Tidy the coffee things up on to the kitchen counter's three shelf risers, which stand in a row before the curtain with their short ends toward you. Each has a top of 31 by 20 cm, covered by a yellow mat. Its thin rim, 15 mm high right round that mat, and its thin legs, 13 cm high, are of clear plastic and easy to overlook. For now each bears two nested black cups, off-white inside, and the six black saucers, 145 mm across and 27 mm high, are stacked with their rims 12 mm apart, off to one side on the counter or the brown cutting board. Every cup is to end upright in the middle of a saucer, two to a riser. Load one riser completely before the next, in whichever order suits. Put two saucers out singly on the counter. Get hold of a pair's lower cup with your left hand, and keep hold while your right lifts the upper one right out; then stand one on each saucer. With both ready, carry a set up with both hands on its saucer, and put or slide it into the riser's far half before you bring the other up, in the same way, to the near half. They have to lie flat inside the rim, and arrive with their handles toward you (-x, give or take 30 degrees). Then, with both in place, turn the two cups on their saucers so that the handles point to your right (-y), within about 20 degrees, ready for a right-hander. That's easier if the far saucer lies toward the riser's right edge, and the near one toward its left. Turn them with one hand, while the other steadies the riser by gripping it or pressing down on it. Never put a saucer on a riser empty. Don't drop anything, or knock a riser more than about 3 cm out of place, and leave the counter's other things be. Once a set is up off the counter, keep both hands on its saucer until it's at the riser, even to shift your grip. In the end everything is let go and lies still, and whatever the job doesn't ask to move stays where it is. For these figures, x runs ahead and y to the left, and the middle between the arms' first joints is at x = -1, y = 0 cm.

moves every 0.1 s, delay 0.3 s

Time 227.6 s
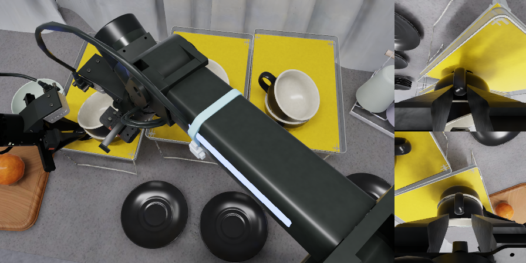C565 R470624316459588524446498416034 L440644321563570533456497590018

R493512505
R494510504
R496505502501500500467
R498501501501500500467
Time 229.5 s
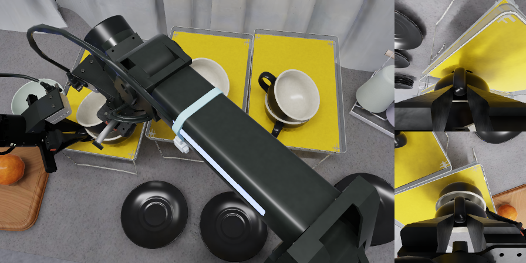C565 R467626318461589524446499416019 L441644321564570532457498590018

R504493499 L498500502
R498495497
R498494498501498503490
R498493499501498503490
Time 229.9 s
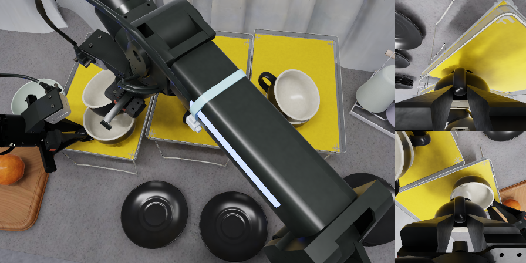C565 R473618322462589525445500417019 L441644321564570532457498590018

R497490500501499503490
R497489502502499503490
R500498500
R502502499
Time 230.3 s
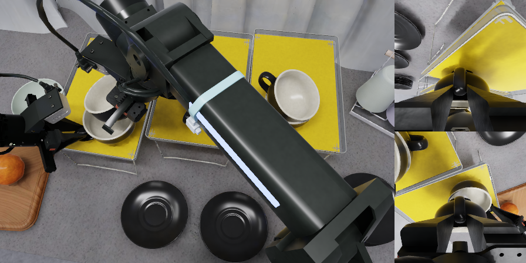C565 R472619321461589524446499416019 L440644321564570532457497590018

hold
R500496501
R499497501
hold
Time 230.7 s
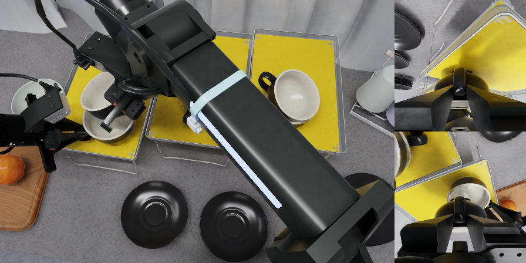C565 R472618321460589524446499416019 L440644321564570533457497590018

hold
hold
R503500498500501501490
R506499496501502501490
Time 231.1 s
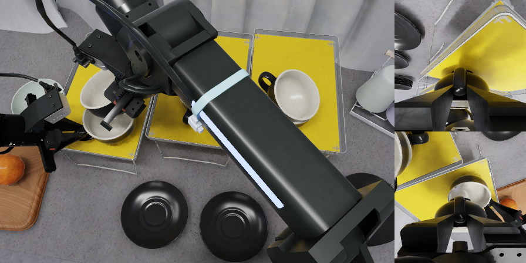C565 R472617321460588524446499416019 L440644321564570533457497590018

R513497493503505503490
R519495492505507504490
R529495488507510506490
R536496486508513507490
R541503480508515508490 L500491499
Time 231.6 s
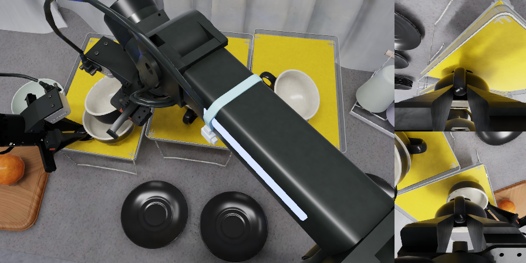C565 R476618317459588526445498417019 L440644321564570533457497590018

R541509476509516509490 L500482499
R541518471508517509490 L504472492500495499490
R539523469508517509490 L508466486500489499490
R538527469508517508490 L515473471500482498490
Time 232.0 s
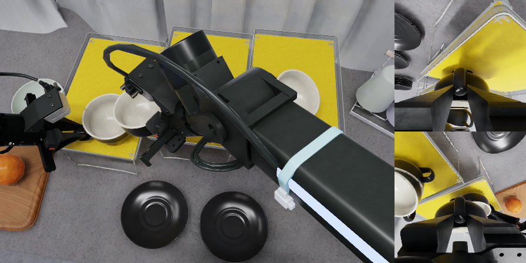C565 R490619308457582538433499425019 L440644321563571532457497590018

R536530470507518508490 L520482461501476498490
R532531468507518507490 L523491455501474498490
R530532466506519507490 L522494458503473498490
R525533465507520505490 L522499459503472498490
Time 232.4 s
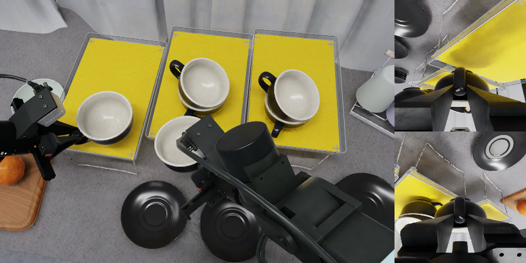C565 R506631292459576551421498439019 L443634312557571541444497583018

R523535465508522504490 L523502460503472499490
R518536466509524503490 L523508465503471499490
R516537469510526502490 L522513470504470499490
R512536478511526502490 L519521478504469499490
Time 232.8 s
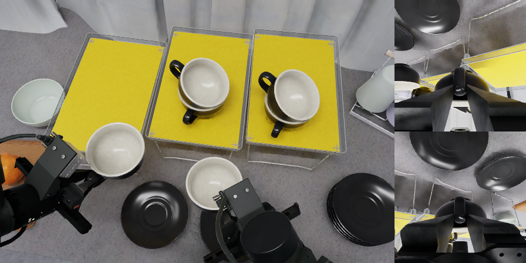C565 R517647275466572561411496455019 L453635291543571556422498562018

R511535486512525502490 L517525485505467499490
R509528497511519502490 L517529492506466499490
R509522504509512502490 L517532495507465499490
R511514507508508501490 L514534500509466498490
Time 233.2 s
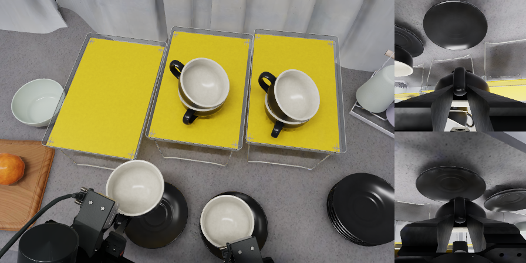C565 R519665261482568571403500476019 L464645274524574563408498538018

R511509507507506499490 L510535502510468497490
R510503505505504498490 L503529508511476497490
R511501502503503497490 L497524510510485498490
R512500500502502496490 L494514512510491500490
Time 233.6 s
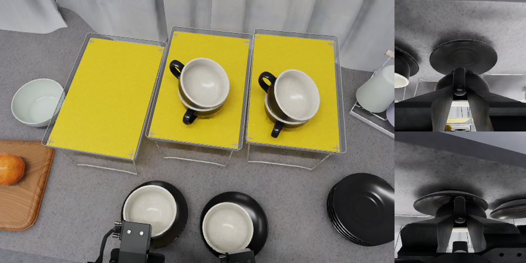C565 R518674260487563576401496486019 L472663266500576565400494507018

R513501500502502495490 L494507511510494501490
R513501500502502495490 L493503506507496502490
R513501500502502495490 L492501502504497502490
R512500500501502496490 L492500500502498503490
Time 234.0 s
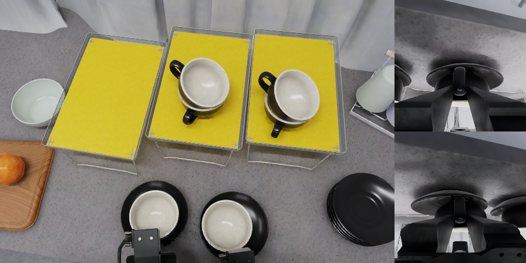C565 R517675261487561578401494487019 L475674267493573568400498492018

R508500500501502497490 L491499499501498503490
R505500500 L491499499501498503490
R503499500 L491500499501499503490
R501499501 L492499499501499503490
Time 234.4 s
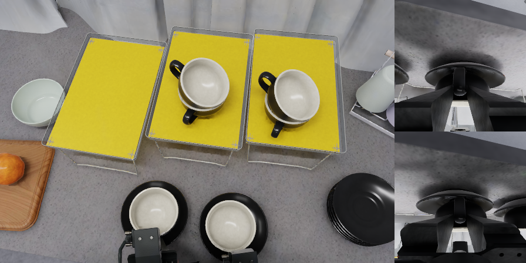C565 R520675261489561578401497488019 L475675269492570571400499490018

L494499500
L496499500
L497499501
L497499501
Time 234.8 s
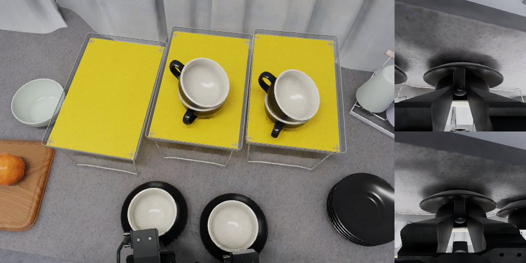C565 R520675261490561579401499489019 L474675268492570571401498490018

L499499501
hold
hold
hold
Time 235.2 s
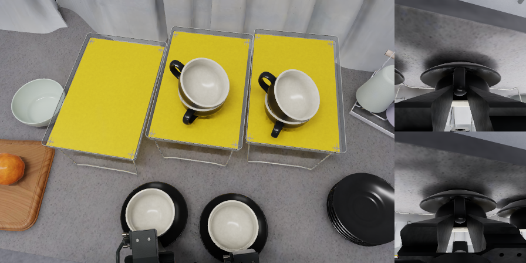C565 R521675261491561579401499489019 L473675268490570571401497489018

R500502500 L500499501501500500519
R500503500 L500499501501500500519
R499503500500500500518 L500499501501500499516
R498502500499499500518 L502500500
R498503499499499500515 L502501499
R497504497 L502501499
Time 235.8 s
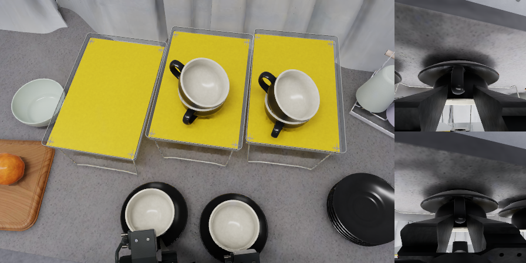C565 R521675261491560580401499490020 L472674268489569571401496489035

R498499492 L502501499
R498494487 L502501499
R501490481497498498500
R506489479496498494500
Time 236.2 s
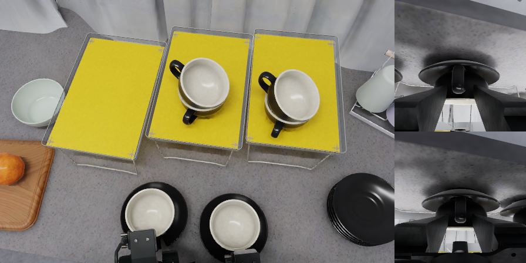C565 R521675261492559580400499490036 L472674268490569572401497489036

R510491480491492483500
R513494483486486473500
R514499487481478469496 L500495494
R515502490478473468500 L501489488
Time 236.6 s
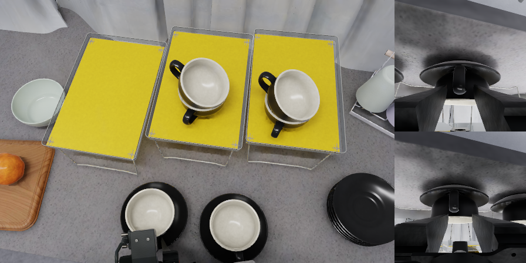C565 R520670255490561578401501486036 L473675268490569571401497489036

R514505493478467471495 L502483482497505504500
R512505495478464475500 L501481479495510508500
R511505496480462481500 L504489484491521514500
R508504497481460486500 L507499489487531518500
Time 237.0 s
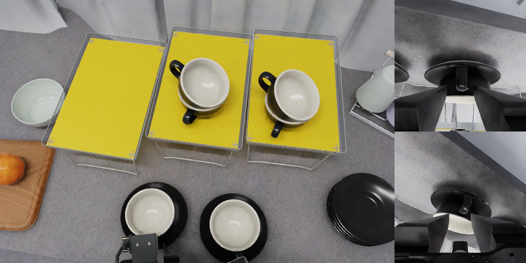C565 R525667253497578562412528461032 L474672265492570571400497492036

R507504498484459492500 L510505494488538519495
R505504498486458496500 L513506497490542517495
R504503498491458500495 L515505499494544515494
R502502499494458504495 L518502500497545512500
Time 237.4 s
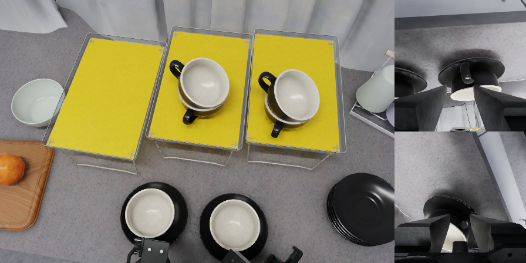C565 R532668254494592538449530419030 L477668261501579562406480526034

R501501500499458507500 L518500499501545510500
R500500502502458510500 L519499499503546509500
R499500503507459512500 L519498499506546507500
R498500503512460514500 L519497499508546506500
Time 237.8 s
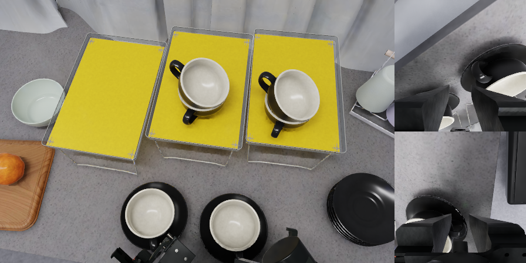C565 R537669255482595525486523404026 L482670262515584552432470567029

R497500503518461515500 L518498498512545505500
R497500506522462515500 L518499498514545503500
R494503508528463515500 L518499498517544502500
R492505510533465514500 L519498499519544501500
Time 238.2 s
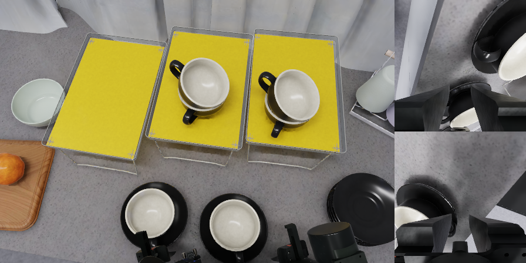C565 R541671256463590520525531408026 L489670262533583545479460589029

R488508511529474512500 L520501500521542500500
R486510513523482509500 L520503501523541499500
R486510512514490506500 L520508503521535498500
R487509511508495505500 L520511506520530497500
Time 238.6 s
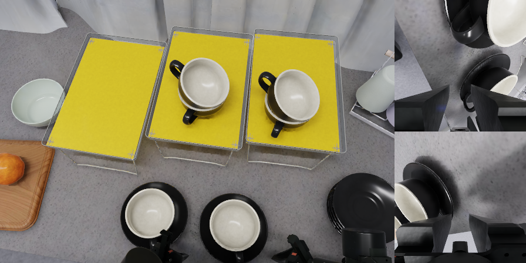C565 R542676259442577526551559437026 L495671261551577538528444578029

R489504505503497504500 L518514507513518497500
R492499501500499504500 L516516507506509497500
R494497498499499504500 L510509504502504497500
R496498497498499504500 L505502500500502498500
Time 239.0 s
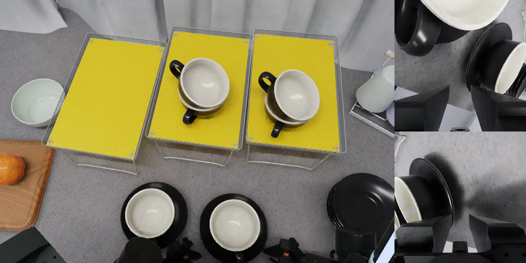C565 R539682263437571531555570454026 L502676262565569532553429547029

R496498496498499503500 L503499497
R495497495498499503500 L501500497
R496497496499499503500 L501500497
R497498497 L501500497
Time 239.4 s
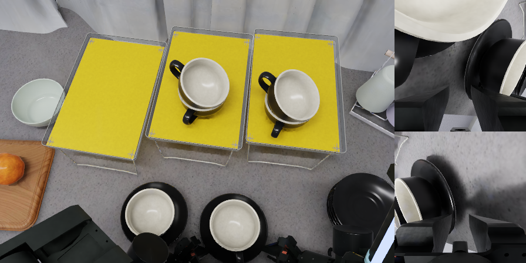C565 R538682264436570532555570455026 L505679264567567532554426541029

R498499498 L501500497
L500500498
hold
hold
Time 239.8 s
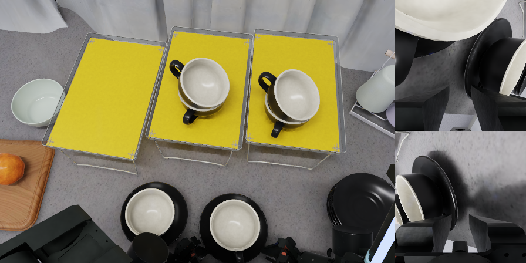C565 R537681263434569530554571455026 L505679263568567531554426541029

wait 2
R497502503 L503502502
R494504505 L507504505
R492506508 L509506507
R493507510 L509507507
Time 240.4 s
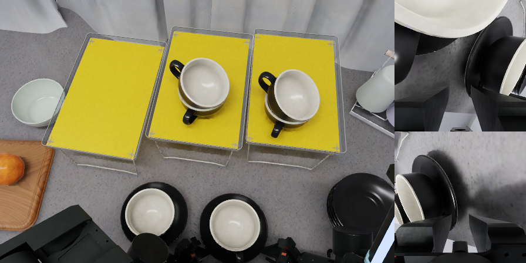C565 R537681263434569530553571454026 L505679263568566531554426541029

R494506510 L508507506
R495505510 L506507506
R497504507501501500474 L502505504499499501472
R500502504501501500474 L499503502499499501472
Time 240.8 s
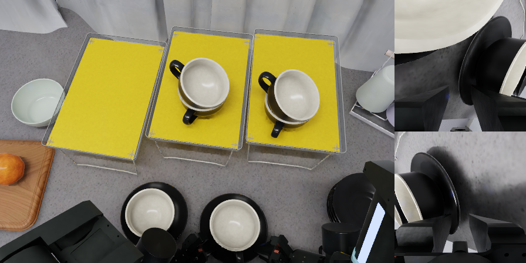C565 R533683265433568529553572455026 L509680266569566530553425541029

R501501503500501499487 L498502500500499501485
R503503502500501497492 L498502499499500501493
R503503502500501497492 L498502500499500501493
R503504502500501497492 L498503499499500501493
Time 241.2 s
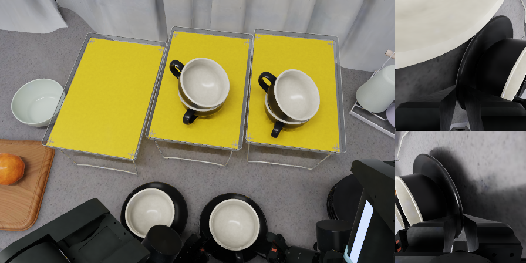C565 R532684266431566530551573455009 L511681267569566530553426541008

R503503502 L498502499
R503503502 L498502499
R503503501 L498502499
R503503501
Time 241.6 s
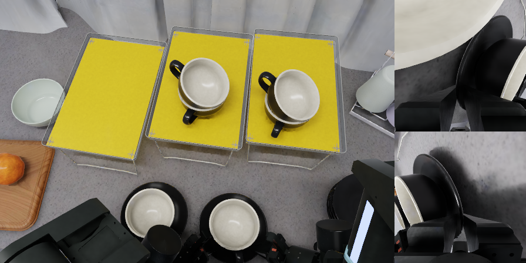C565 R532683266431567530551573455009 L510681267569566530553426541008

R503498501503501501492 L499496500503500497493
R503493501506501505492 L498491500506499494493
R500486502510501510492 L497485501509499489493
R499481504513501512493 L496480504512499486494
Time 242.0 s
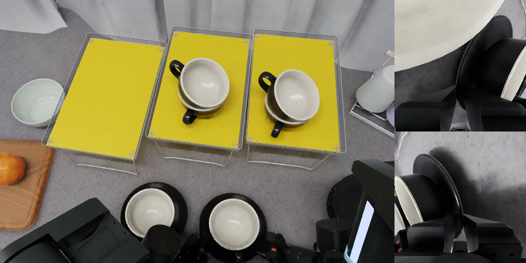C565 R532683266431566530551573455009 L510681267569565530553425540008

R490466511513500510493 L488465513512498488495
R482452517512500508494 L481452519512498491496
R473447522509500504495 L471447523509499496497
R468450521504501503495 L467449524506500498497
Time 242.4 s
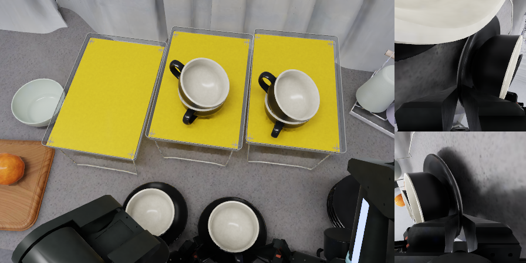C565 R531680265425557534542581459007 L509677265577555533543417536005

R464455522 L463453525504500499497
R463460523 L461458525
R461463527 L459461529503501501497
R460464529 L458463531504501501497
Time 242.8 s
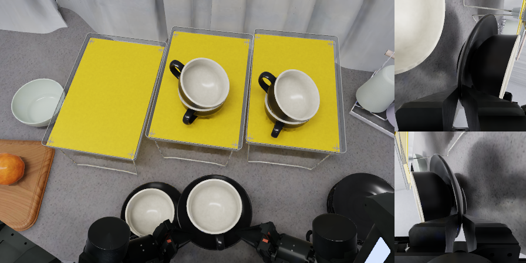C565 R520662273422550539539586468006 L497659272579548538538413531005

R458467531 L457466534504501501497
R458469533 L456469536505501501497
R457473536 L455472539505501501497
R456477537 L455476541506501501497
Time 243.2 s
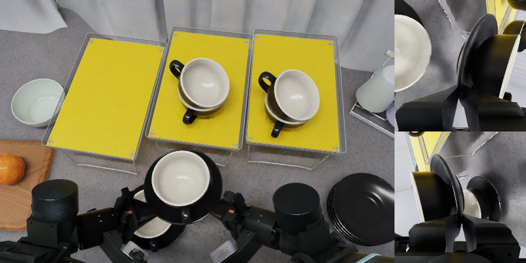C565 R504648283423550539539586467006 L482646282579548537537413533005

R456484538 L455482542505501501497
R456489540 L454486544506501502497
R457498541 L455495545506502502497
R458505541 L457501545506502501497
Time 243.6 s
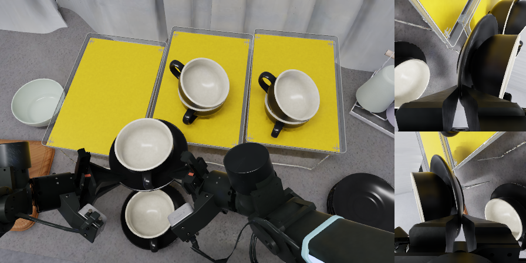C565 R488641296423551539539585466006 L465639296579548537537413534005

R465510535 L464507539506502501497
R471512529501498502495 L470509533506501501497
R479510522 L478507526506501501497
R484507517501498501495 L483504521505501502497
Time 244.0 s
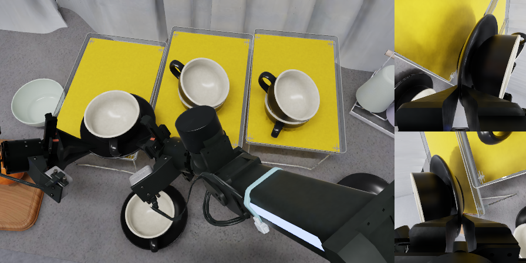C565 R472642312424551539539585465006 L449640311579549537537414534005

R491501510 L490498514505502501497
R496497504 L495494509506502501497
R499497501 L498493507506501501497
R499496502 L498493507507501501497
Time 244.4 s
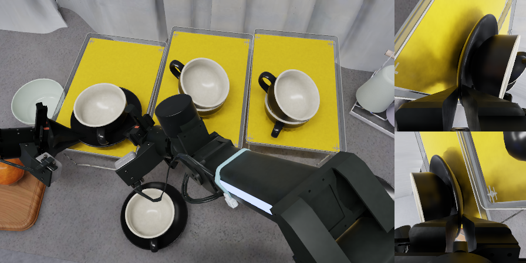C565 R464647319424552539539584464006 L442645318579550536538414535005

R499496502 L498493507506501501497
R499495502502498501495 L498492507507501501497
R498495501 L498493506506501501497
R498497500 L498494505505501501497
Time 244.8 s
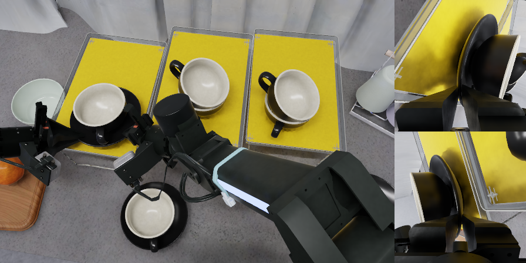C565 R464648319424553539540584463006 L442646318579550536538415535005

R498498499 L498495504504501501497
R498499498 L499496503
R499499497 L499497501
R499500497 L499498501
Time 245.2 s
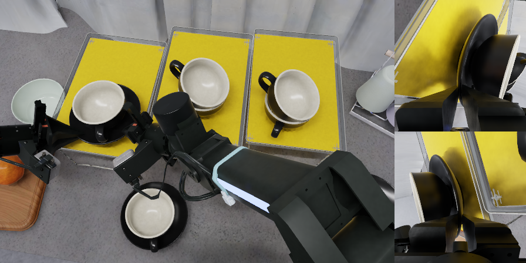C565 R464647320424552540540585465006 L441645319579549537539414532005

R499500497
R499500497
R499501497
R496503500497499499495 L496502504498499502497
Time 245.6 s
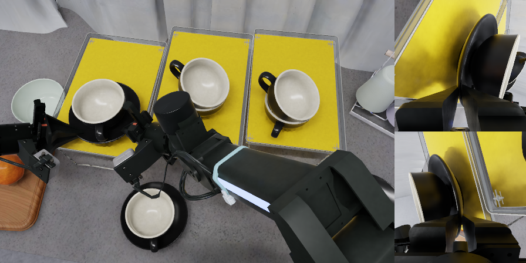C565 R464647320424551539539585466006 L441644320579549537539413530005

R493506504496499497495 L493505507497499504497
R493509506495500495495 L492509508495499505497
R494513504494501493495 L493514505493500506497
R497514500496501494514 L496516501494500505514
R499513498498501496500 L498515499496500505506
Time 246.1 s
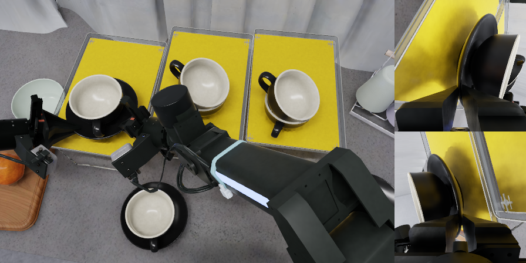C565 R462646323423551538540585465006 L440643322578550538541414530005

R500510499498502496500 L500513497495500504506
R501504505498504496496 L504511493491499502500
R502502505498505495500 L505510492490499502500
R503504504497505495500 L506510491489499501500
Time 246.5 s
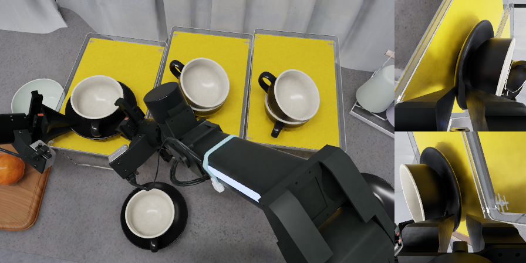C565 R461650321425558532546581462018 L437645325574555538547416529012

R507502501498505496500 L501504487490500500500
R511498499500505498500 L496499482491499499500
R513492497500505498500 L492491478490495497505
R513488497501505498500 L490484477489491495505
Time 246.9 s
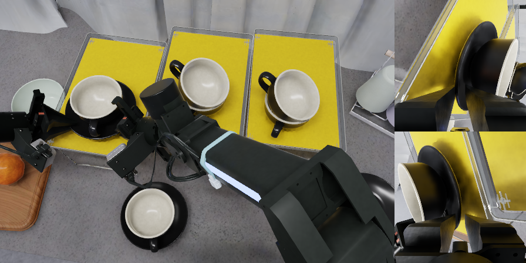C565 R461649321426561530548578460014 L437645325572558537550419531013

R517488491501504498500 L497488477483481490518
R522490484500504498500 L502495478477472486515
R526500476500504498505 L508499484476467484523
R528507471500503498505 L508502489476466483515
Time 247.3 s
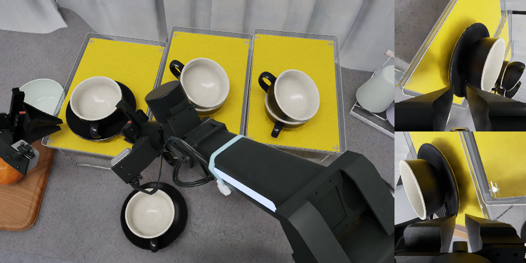C565 R464647317427562529549577460014 L432638321571557541544418537021

R528515468501503498506 L510506491476465482523
R526518467501502499500 L510509491475464483516
R525520468501503499505 L511509492475462483524
R523520468501502499500 L510509492475461483517
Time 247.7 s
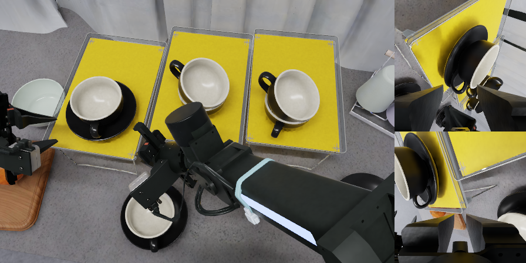C565 R474648304429565527552575458018 L432634317564554555511423563049

R523521469502502499500 L510510492475460482511
R523522469502502499500 L509511492475459482500
R521523470502503499500 L509512492475458481500
R521525470502502499500 L508514492476457482500
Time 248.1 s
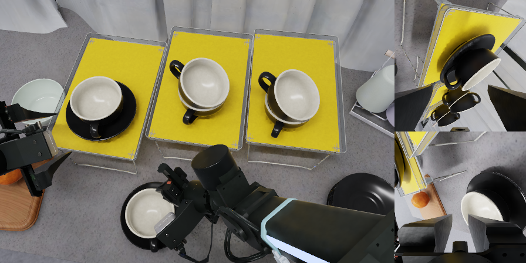C565 R485657288429567524554573458023 L435633315549557566468441574076

R517528476502503499500 L507517493476457482500
R515530480501503498500 L506519495476457483500
R506527492502503498500 L505526499478462485500
R500524502502504499500 L504530503482467488500
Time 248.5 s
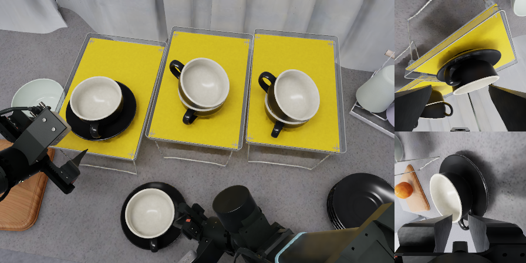C565 R493668274429567521556572459023 L438635313530565570426469560078

R496519510503505499500 L501534506487479493500
R495515512503505499500 L500532508492488497500
R498508511502505499500 L498523505496494500500
R501503508501506499500 L499514500497496501500
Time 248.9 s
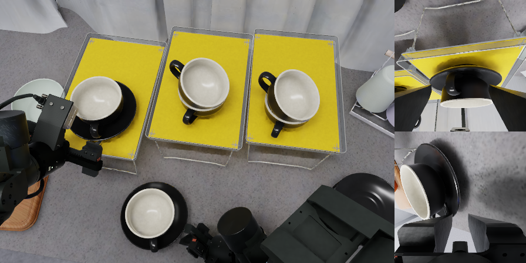C565 R494678268429568519558571460023 L440641315516575564405494530078

R503501507501506499500 L498509497497497502500
R503501507501505498500 L498510495496497502500
R504502506501505498500 L498511495496497502500
R504502506501505498500 L498511494496497502500
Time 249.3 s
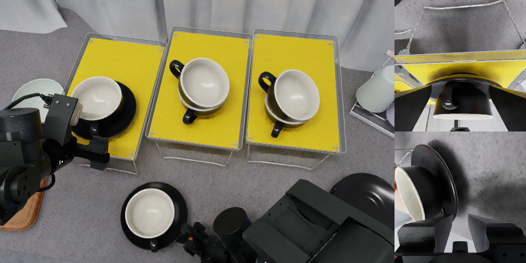C565 R492681269429567520557572461023 L441645317515576563403497526078

R503501505500504499500 L498510495496497501500
R501501503 L499506496497498500500
R501500501 L500503498
hold
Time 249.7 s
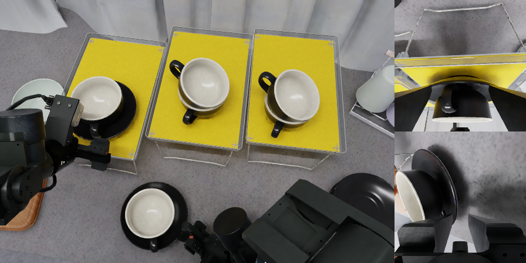C565 R493681270430568523557572460023 L440647317513577562403496524078

hold
hold
hold
L499504503500501500500
